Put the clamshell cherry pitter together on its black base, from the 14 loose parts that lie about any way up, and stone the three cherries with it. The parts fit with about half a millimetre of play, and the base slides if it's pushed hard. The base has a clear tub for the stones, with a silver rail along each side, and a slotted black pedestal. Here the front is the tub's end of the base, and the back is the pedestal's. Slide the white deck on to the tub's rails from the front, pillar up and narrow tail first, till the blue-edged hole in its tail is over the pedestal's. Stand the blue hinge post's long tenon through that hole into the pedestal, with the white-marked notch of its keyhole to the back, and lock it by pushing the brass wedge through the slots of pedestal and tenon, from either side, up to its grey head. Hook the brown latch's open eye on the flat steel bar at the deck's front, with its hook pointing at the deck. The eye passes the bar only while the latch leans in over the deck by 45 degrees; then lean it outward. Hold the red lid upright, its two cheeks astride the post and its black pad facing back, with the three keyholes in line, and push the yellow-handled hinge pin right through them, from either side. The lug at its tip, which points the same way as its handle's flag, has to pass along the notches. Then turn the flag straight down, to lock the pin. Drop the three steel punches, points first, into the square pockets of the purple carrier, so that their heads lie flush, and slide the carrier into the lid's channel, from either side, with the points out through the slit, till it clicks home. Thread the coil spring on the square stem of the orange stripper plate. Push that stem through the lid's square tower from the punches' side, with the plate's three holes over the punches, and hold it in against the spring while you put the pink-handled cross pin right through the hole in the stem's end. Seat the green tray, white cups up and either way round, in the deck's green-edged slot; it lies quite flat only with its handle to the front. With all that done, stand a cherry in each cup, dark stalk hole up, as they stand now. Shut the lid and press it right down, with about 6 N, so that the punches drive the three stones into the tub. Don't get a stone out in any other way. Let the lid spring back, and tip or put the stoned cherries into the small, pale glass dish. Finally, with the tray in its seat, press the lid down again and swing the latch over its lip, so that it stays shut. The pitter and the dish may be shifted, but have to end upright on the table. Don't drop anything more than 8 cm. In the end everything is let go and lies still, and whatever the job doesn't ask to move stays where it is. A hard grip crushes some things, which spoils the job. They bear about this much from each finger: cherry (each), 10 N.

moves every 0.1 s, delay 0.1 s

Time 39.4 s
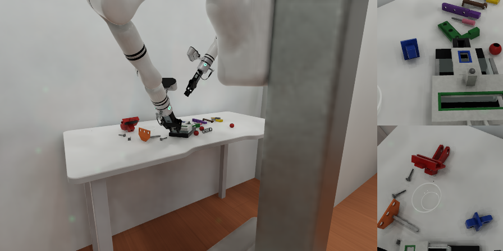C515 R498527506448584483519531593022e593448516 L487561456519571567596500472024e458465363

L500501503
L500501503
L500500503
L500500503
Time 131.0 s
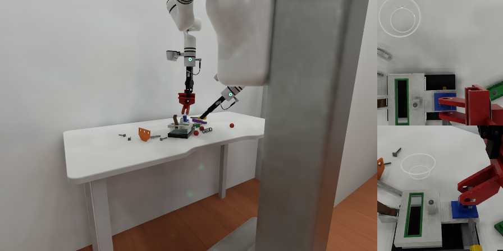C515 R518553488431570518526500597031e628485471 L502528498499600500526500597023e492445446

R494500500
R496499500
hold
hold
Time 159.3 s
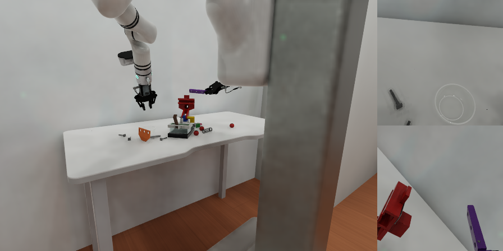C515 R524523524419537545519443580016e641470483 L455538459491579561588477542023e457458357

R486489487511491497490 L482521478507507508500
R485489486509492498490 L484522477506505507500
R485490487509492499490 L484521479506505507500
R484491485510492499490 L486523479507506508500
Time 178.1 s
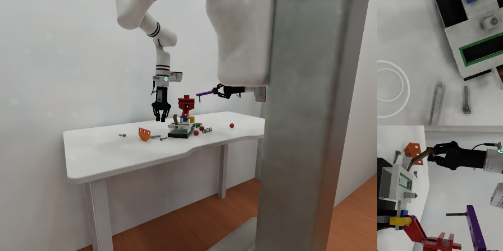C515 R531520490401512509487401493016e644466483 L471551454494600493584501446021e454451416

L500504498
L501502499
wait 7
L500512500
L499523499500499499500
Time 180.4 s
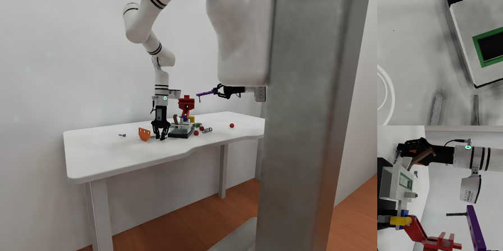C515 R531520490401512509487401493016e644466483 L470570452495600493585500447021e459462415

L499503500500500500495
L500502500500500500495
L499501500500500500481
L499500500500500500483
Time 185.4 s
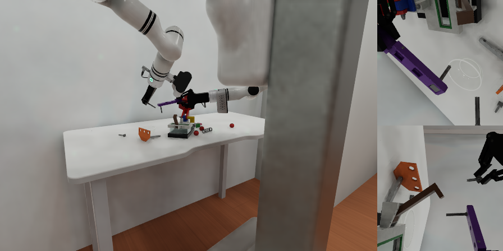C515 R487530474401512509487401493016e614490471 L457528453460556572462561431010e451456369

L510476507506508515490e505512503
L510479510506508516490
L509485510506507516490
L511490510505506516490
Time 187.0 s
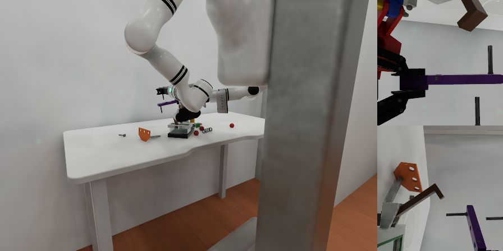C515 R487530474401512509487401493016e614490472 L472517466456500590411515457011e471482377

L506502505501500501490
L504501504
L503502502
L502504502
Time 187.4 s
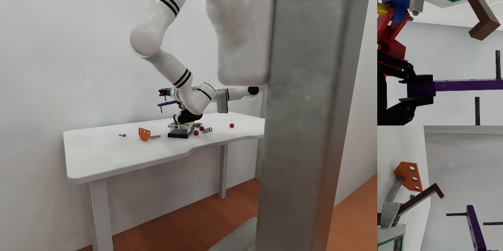C515 R487530474401512509487401493016e614490472 L474518467456500590411514457011e473484378

L502503502
L502501502
hold
hold
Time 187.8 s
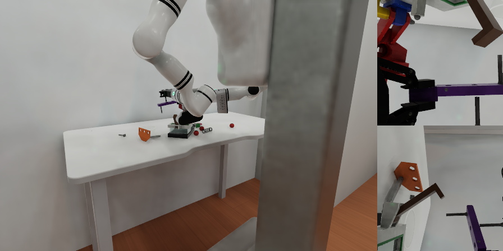C515 R487530474401512509487401493016e614490472 L474519468456499590411514457011e475484379

hold
L500501501
L501503502
L501503502
L501502502
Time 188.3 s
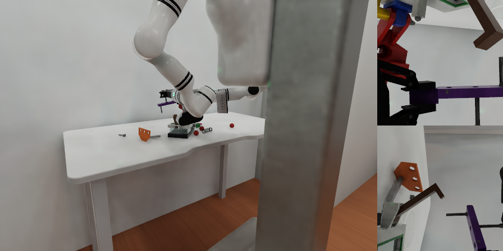C515 R487530474401512509487401493016e614490472 L475520468456499590411515457011e475485379

L500502501
hold
L500501500
L500502500
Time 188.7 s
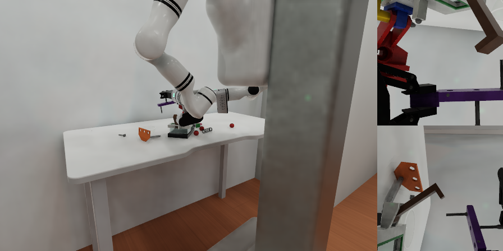C515 R487530474401512509487401493016e614490472 L474520468456499590411515457011e476485380

L501502501
L501501501
L501501500
L500502500
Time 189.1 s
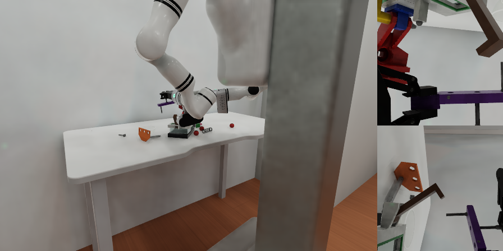C515 R487530474401512509487401493016e614490472 L475521468456499590411515457011e476485380

hold
L501501500
L500502500
hold
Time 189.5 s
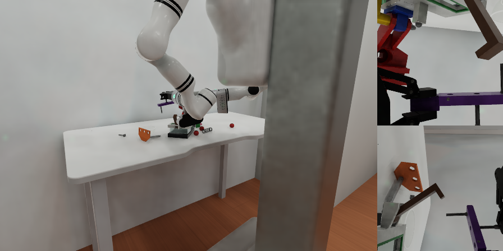C515 R487530474401512509487401493016e614490472 L475522468456499590411515457011e476486380

L500502500
L501502500
L501502500
hold
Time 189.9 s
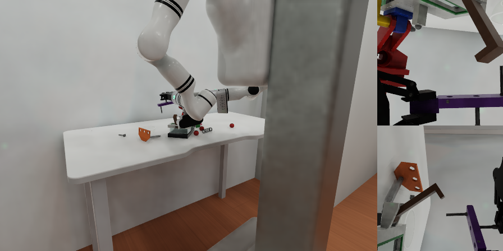C515 R487530474401512509487401493016e614490472 L475522468456499590411515457011e477486380

hold
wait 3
L501504501
L502507501
L502509501
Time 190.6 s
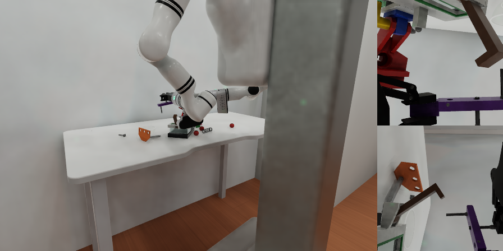C515 R487530474401512509487401493016e614490472 L475523469456499590411515457011e478486380

L502508500
L501505500
L501505500
L501506501
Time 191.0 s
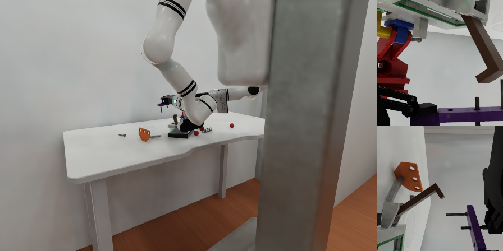C515 R487530474401512509487401493016e614490472 L475526469456499590411515457011e480487381

L501505501
L501504500
L501505500
L501504500
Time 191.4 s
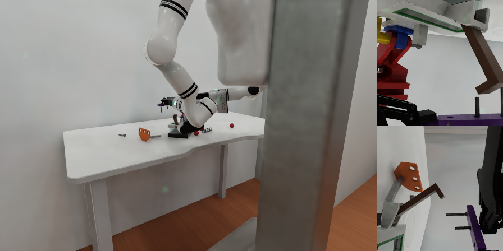C515 R487530474401512509487401493016e614490472 L475528469456499590411515457011e481488381

hold
hold
hold
L500500500500501500514
L500500500500501500505
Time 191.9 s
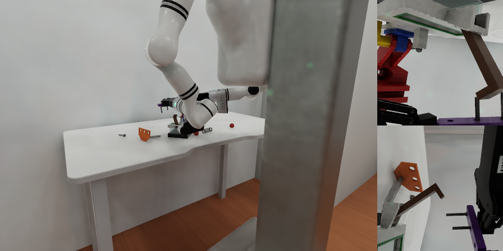C515 R487530474401512509487401493016e614490472 L476529469456499590411515457012e482488381

hold
hold
hold
hold
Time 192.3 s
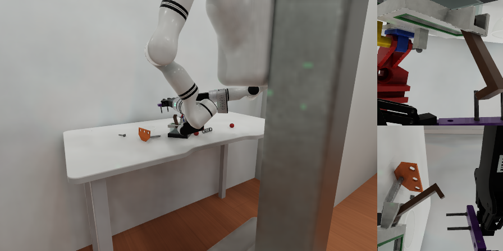C515 R487530474401512509487401493016e614490472 L476529469457499590411515457015e481488381

hold
L500492500
L500485500
L499479500
L498476500
L497485500
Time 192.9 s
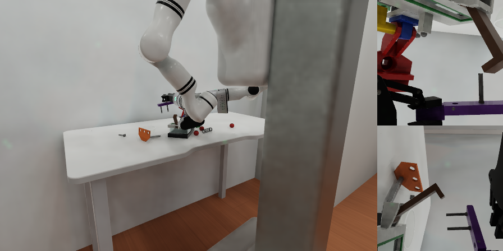C515 R487530474401512509487401493016e614490472 L476523469457500590411514458015e478486380

L497495499
L498499500
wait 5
R509498504498499502490 L495501499497499497506
R517496509496499503490 L491502499494499494506
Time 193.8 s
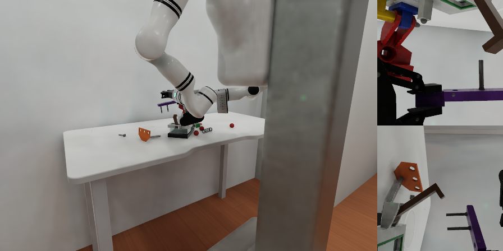C515 R488530474401512508488401494016e615489473 L475520469457500590411515457016e475484380

R526497516496499504490 L487503500492499491500
R530495517495498505490 L484504500491498490500
R526496516497498504490 L487504499492499492500
R525495516497498504490 L487505499492499492500
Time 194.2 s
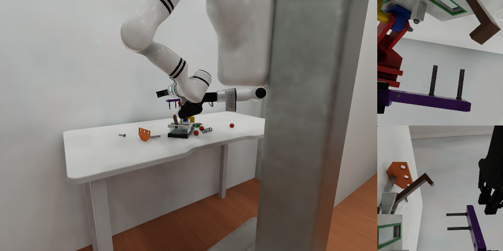C515 R499528480400505506495400502016e619485481 L470522469456518588415522453021e466478378

R528494516495498505490 L484506499490498490500
R525496515497499504490e511494503 L487504499492498492500
R521496511498499503490e509497498 L485506499491497491500
R521496510496499503490 L482510499488496488500
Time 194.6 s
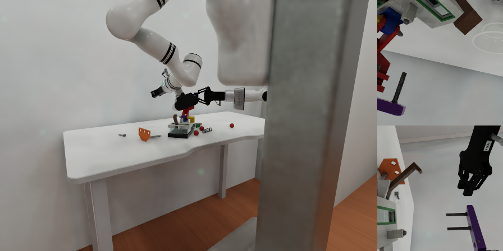C515 R509525485400499503501400509016e622482484 L464525468456536582421527446021e458470379

R513499508 L480509500487496488500
R504501502 L480510499487496488500
L480511499488496488500
L479512499487495488500e480459521
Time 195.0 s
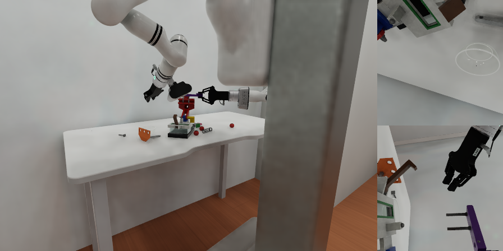C515 R512525488400498503503401511016e624481484 L457529468459556572429530436021e451460382

Re502503493 L479512499487494489500e483457524
Re502503493 L479509502488494490500
L477512501487494490500
L476513501487493490500
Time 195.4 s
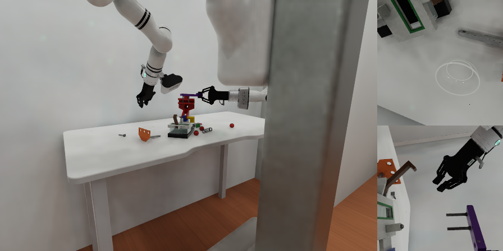C515 R512525487400498503502401511016e624482483 L448536466466578553442527423021e445443392

L477513502488492490500
L478513503488492490500
L478515502487492490500
L480513504489492491500
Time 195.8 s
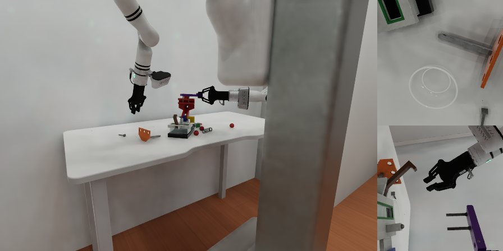C515 R512525487400498503503401511016e624482483 L439544464474591532454517413021e445432402

L490507507494494495500
L494509505495495495500e508497522
L493513500493496495500e508503519
L490508504495494496500
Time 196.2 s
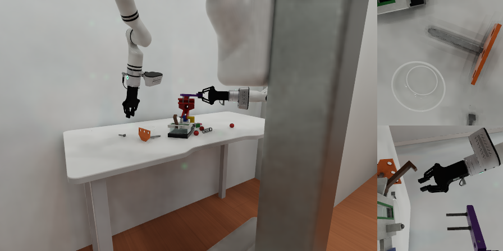C515 R512525487400498503503401511016e624482483 L433548465479596520461511408021e448430411

L496509501495495496500
L498507499497497498500
L499507499497498498500
Re501502495 L497507498496498497500
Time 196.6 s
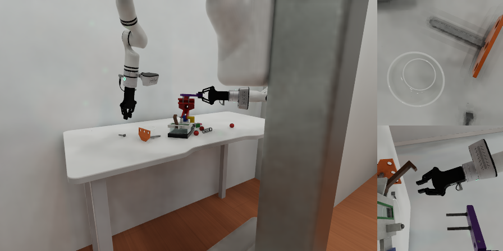C515 R512525487400498503503401511016e624482483 L432550466482597515465508407021e449433414

Re501502495 L496507498496497497500
L497508497496497498500
L499507499498497499500
L501504499501487498500
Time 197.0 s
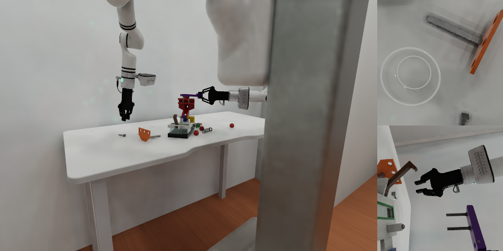C515 R512525487400498503502401511016e625482482 L430552465484598510468504405021e451437416

L501502499503476497500
L500501499505465496500
L500501499507457496500
L499501500507456496500
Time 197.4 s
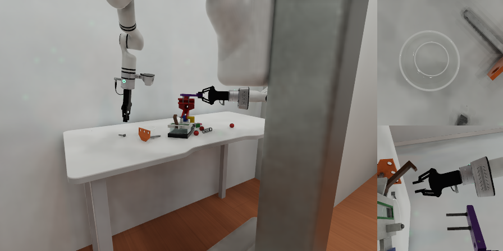C515 R512525487400498503503401511016e625482482 L430552465485598509512511401021e451437417

L499500500506456496500
L498500500506456496500
L500501500507456496500e499504497
L500501500507455496500e498504496
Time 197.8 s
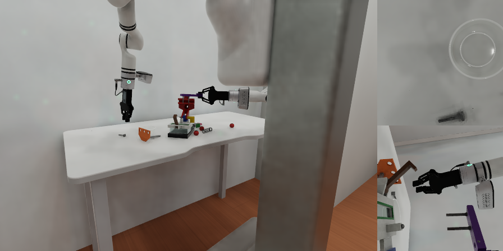C515 R512525487400498503503401511016e625482482 L430552465485598509573517434021e451437417

L500502496506456496500
L500502497506456496500
L501501499506457496500
L500500500507456496500
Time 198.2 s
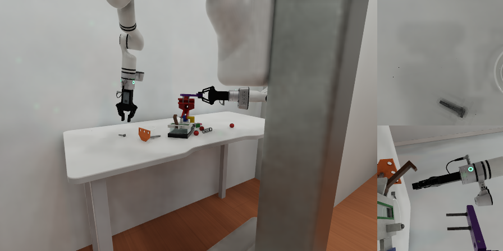C515 R512525487400498503503401511016e625482482 L430553465485598509599514507021e451437417

L500500501507456496500
L500500500507456496500
L499500501507456496500e499504497
L499500500505465497500e499505497
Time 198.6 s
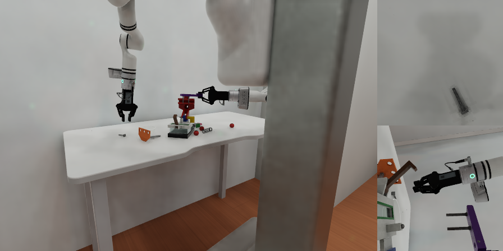C515 R512525487400498503503401511016e625482482 L431552465485598510577505564021e451436417

L498502496503472498500
L501502498502485499500
hold
hold
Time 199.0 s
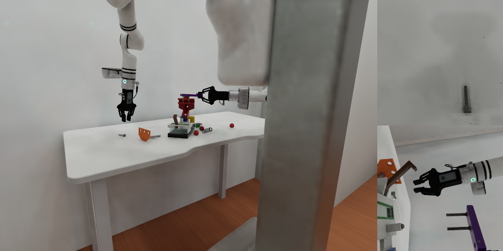C515 R512525487400498503503401511016e625482482 L431552465485598509552500586021e451437417

hold
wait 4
L497512501
L496523503
L501529501
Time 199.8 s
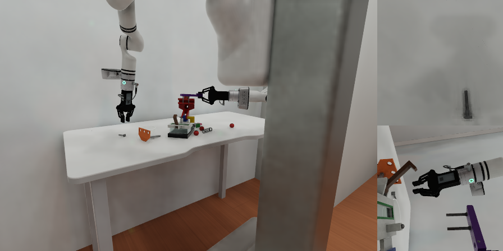C515 R512525487400498503503401511016e625482482 L429555466483598510552501585021e452440417

L503527501
L502521501
L503517501
L503515500
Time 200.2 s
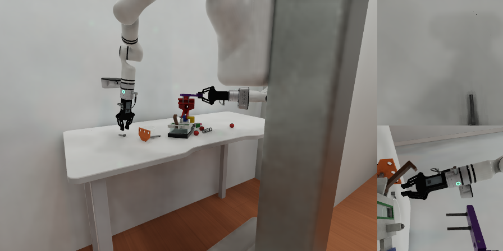C515 R512525487400498503503401511016e625482482 L427564466484598509552500585021e456449419

L503513499
L503511500
L503510500
L503509499
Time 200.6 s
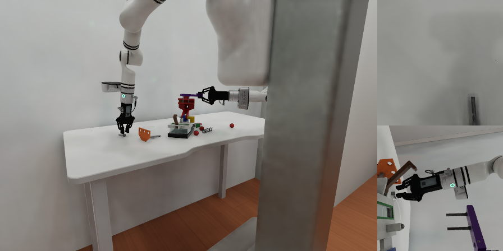C515 R512525487400498503503401511016e625482482 L427568467484598510552500585021e459453421

L503508499
L503507499
L503506499
L503504498499500499495
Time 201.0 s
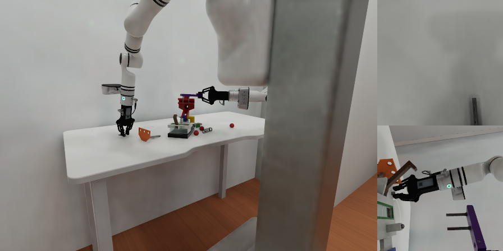C515 R512525487400498503503401511016e625482482 L427570467484598510552500585021e461456422

L503503498500500499495
L503502500500500499481
L501502499500500499483e502503500
L502502499500499499490
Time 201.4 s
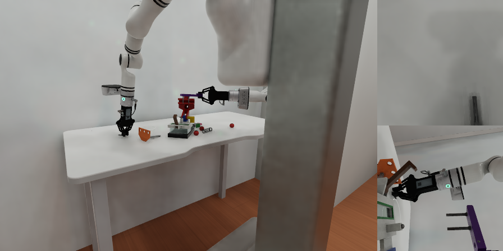C515 R512525487400498503503401511016e625482482 L427571467484598509552500585010e462457422

L502502499500500499490
L501501499499500500490
L501501499
L502501499
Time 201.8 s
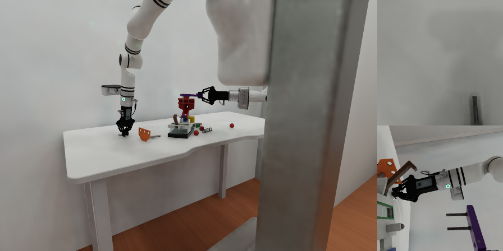C515 R512525487400498503503401511016e625482482 L427571467484598509552500586010e462458422

L502501499
hold
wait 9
L502491499
L502480499
